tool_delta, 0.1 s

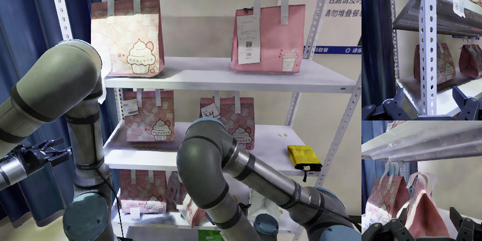R 139 765 685, -53 0 85, 85 0 53, 79. L -422 450 674, 56 0 83, 83 0 -56, 88. Camera 966, 0 47 89, 100 0 0

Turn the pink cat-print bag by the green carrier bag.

R491486498493500500483 L500500500500500500500
